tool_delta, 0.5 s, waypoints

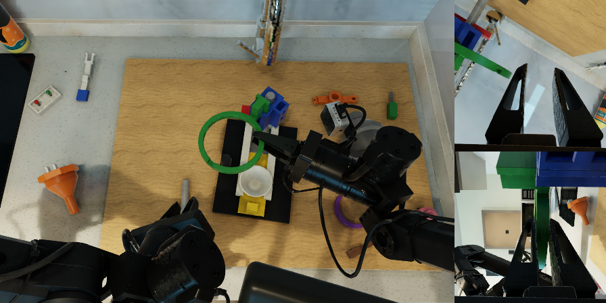R 51 509 210, -90 1 43, 1 100 -1, 10. L -63 514 115, 16 65 74, -88 43 -19, 19. Camera 706, 0 93 36, 100 0 0

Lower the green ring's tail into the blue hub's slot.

R501514500500500500490 L500500500500500500501
